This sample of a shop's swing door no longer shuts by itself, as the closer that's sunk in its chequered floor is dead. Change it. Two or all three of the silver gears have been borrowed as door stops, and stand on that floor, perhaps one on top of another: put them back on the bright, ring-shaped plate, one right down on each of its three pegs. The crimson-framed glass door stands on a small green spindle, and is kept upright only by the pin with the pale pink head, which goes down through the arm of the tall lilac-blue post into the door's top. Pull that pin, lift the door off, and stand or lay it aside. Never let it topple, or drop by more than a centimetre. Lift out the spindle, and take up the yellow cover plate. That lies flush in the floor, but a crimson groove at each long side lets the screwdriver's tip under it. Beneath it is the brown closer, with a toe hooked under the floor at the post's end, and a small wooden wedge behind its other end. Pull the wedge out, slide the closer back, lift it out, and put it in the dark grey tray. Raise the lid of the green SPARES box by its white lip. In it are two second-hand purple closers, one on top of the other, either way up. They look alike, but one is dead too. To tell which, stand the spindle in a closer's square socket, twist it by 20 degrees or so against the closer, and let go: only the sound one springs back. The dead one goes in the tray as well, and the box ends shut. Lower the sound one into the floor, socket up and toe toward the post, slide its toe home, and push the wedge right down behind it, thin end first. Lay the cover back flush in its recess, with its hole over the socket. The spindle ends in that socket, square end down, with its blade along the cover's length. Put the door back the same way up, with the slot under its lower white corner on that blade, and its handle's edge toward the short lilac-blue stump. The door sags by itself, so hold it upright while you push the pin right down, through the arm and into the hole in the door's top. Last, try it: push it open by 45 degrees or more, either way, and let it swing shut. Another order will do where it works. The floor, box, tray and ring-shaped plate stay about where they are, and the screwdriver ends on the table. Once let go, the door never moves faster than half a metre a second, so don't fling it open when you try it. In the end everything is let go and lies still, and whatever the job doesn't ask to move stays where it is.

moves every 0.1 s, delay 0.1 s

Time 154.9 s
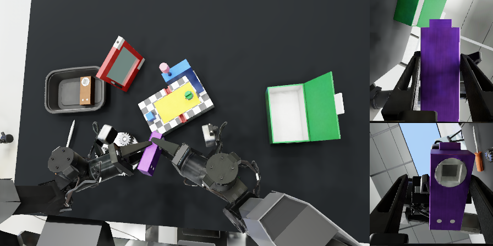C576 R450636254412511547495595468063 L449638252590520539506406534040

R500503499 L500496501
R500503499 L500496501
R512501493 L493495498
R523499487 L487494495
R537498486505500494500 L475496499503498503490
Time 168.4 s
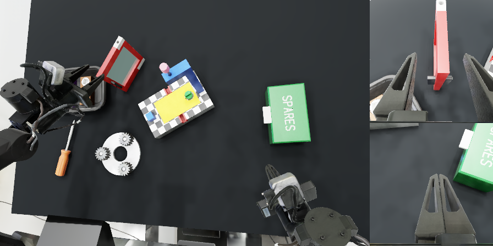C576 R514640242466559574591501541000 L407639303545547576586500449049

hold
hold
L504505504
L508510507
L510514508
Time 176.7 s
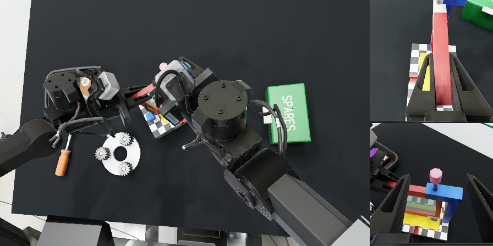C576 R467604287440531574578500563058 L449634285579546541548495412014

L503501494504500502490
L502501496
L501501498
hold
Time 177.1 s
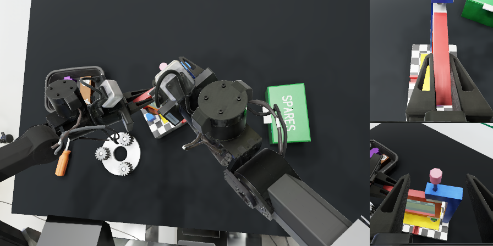C576 R467604287440531574578500563058 L450634283578545543548500412014

hold
R498500502500500501460
R496500504500500500460
R495501506500500500460
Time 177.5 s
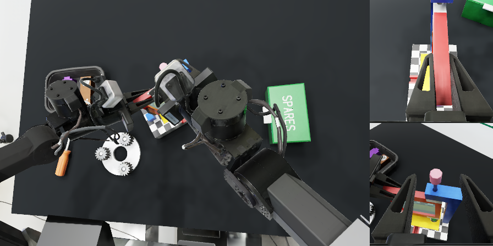C576 R467603288440531574578500563035 L450634283578545543548500412014

R494502506500500500474
R494504506499500500489
R494504507
R496510505
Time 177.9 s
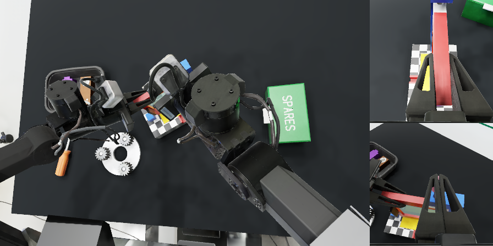C576 R465604290440531574578500563000 L450634283578545543548500412014

R499516502
R500519500
R501520501
R502520501
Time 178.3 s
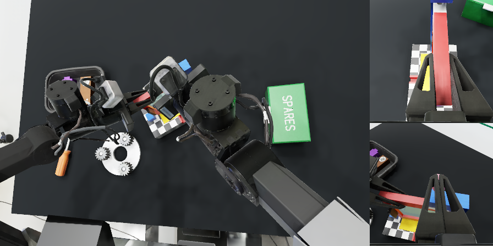C576 R463608291440530574577500563000 L450634283578545543548500412014

R502523501
R501521500
R501518500
R501512500
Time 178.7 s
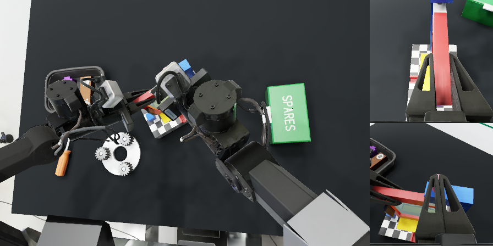C576 R463614291440529574578500563000 L450634283578545543548500412014

R501508500
R501506501
R501506501
R501505501
R501505500
R501505500
R501505500
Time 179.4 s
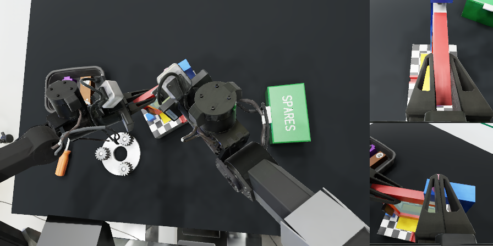C576 R463614291439529574577500563000 L450634283578545543548500412014

R501505500
R501504500
R501504500
R500504500
R501504500
R500503500
R500503500
R502493497 L500500500500500500540
R504483495 L500500500500500500540
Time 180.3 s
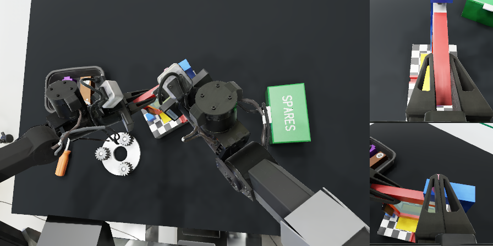C576 R464614291439529574577500563000 L450634283578545543548500412018

R515474481 L500499500500500500540
R523467470 L499500501500500500524
R535480461500501502500 L499499501500500499510
R545492458499504502500
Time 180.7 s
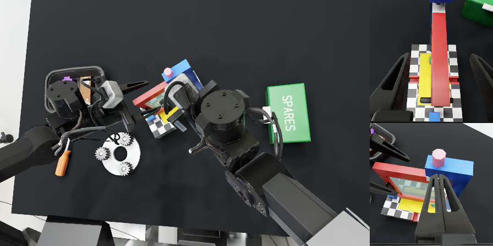C576 R470615283441539571577500563000 L450634283578545543548500412064

R549508457497505500500 L495496508500500501500
R550512459497506499500 L491490516499499502500
R549513459498506500500 L488489523
R548512459499507500500 L487493524
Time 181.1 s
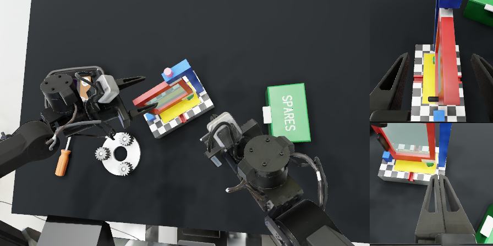C576 R488626265449549570582502558000 L448631286578546542548500412065

R546513461499508499500 L489500525
R543512463500508499500 L490503527
R537509469501508499500 L494504528
R531506474502509499500 L496504530
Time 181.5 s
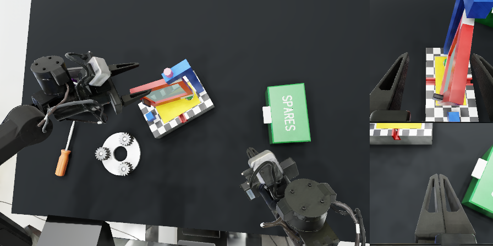C576 R506637249459558570587502549000 L445629294579546541547499412066

R520500484503506499500 L499504526
R512495490504503500500 L500504521
R504490498505501501500 L500505512
R500488502505500502500 L499505506
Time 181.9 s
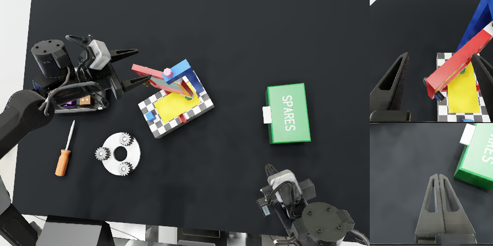C576 R514642242467562572591501541000 L445629301578546542548499412066

R497486504506499503500 L498505503
R497487504506499502500 L499505503
R497487504506499502500 L499505503
R496486505506499502500 L499504502
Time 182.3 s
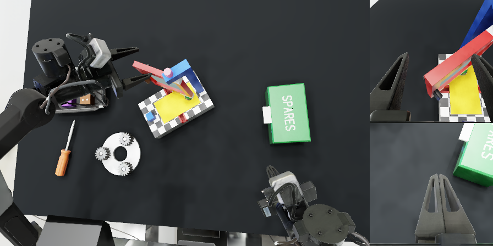C576 R515642241468561572591501540000 L445629302578546542548500412066

R497489503504499502500 L499503501
R498494502 L499502500
R500496502
R501498501
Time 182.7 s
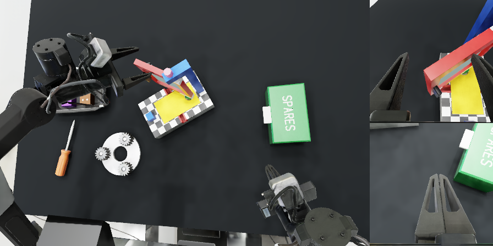C576 R514640242466558574591501542000 L445630303578547543548500412066

hold
hold
hold
hold
hold
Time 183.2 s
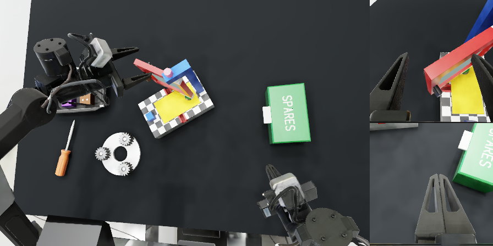C576 R514640242466558574591501541000 L445630303577547543548500412066

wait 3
L500493500
L500487500
L492476496
L484468492
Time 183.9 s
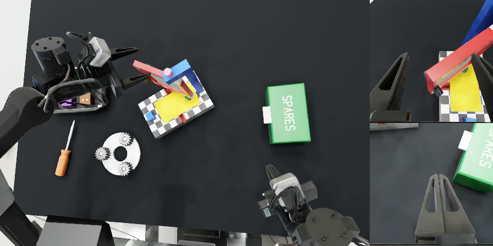C576 R514640242466558574591501541000 L444629302577548542548499412066

L468481474498497502500
L455495460495493503500
L448507448493490504500
L446506447496488503500
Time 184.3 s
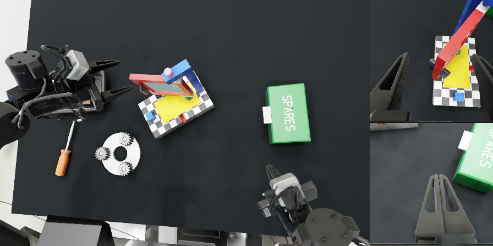C576 R514640242466558574591501541000 L432627292573553543553496415066

L445505445498486502500
L445506446499485501500
L446507445500485501500
L447508445501484502500
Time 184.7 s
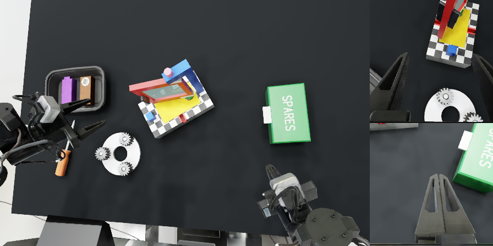C576 R514640242466558574591501541000 L412632272562558553568494427066

L449508447502483502500
L451508449503482501500
L459507458504484502500
L466506465504485503500
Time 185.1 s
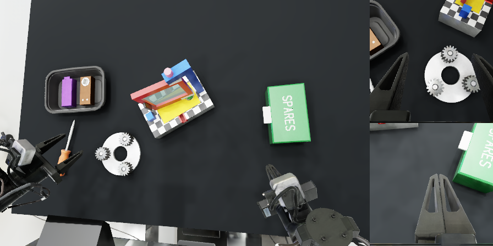C576 R514640242466558574591501541000 L390638250545559567584497446066

L477503476503489502500
L484501482503492501500
L492499492502496500500
L497499497
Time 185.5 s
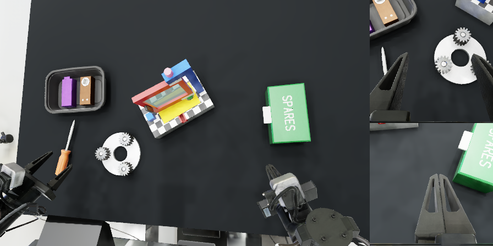C576 R514640242466558574591501541000 L384640244537558573590500455066

hold
hold
hold
R500500500500500500540
R500500500500500500540
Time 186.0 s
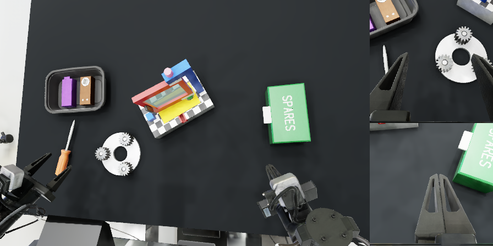C576 R514640242466558574591501541005 L383640243536558573590500456066

R500500500500500500540
R500500500500500500535
R500500500500500500522
R500500500500500500509
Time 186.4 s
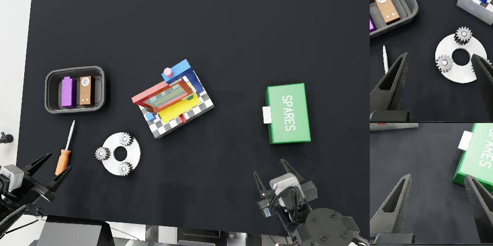C576 R514640242466558574591501541060 L383640243536558573590500456066

hold
hold
hold
hold
